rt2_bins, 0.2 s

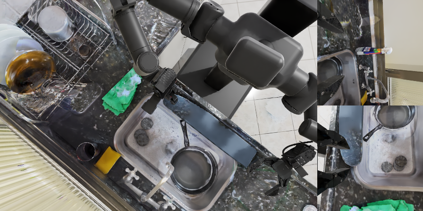R 280 -183 86, 1 14 -99, -1 -99 -14, 55. L 373 333 162, 93 -25 -25, -26 -96 0, 108. Camera 445 -106 1141, -10 -8 -99, -61 79 0

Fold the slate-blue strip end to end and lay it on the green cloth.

0 128 128 128 128 128 128 122 128 128 128 128 128 128 0
